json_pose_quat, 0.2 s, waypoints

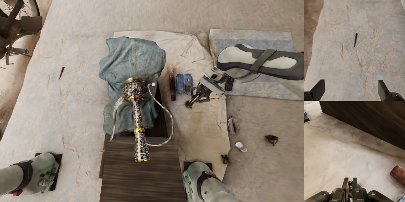R 428 -431 62, -60 47 -65, 61 79 1, 10. L 353 525 390, 47 0 -88, 1 -100 1, 88. Camera 298 -197 685, 20 3 -98, 5 -100 -2
{"right": {"position": [0.428, -0.431, 0.062], "rotation": [0.397, -0.293, -0.859, -0.139], "gripper": 0.010}, "left": {"position": [0.353, 0.525, 0.390], "rotation": [0.004, 0.970, 0.006, 0.244], "gripper": 0.088}}

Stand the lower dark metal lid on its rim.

{"right": {"position": [0.426, -0.431, 0.063], "rotation": [0.400, -0.293, -0.858, -0.136], "gripper": 0.000}}
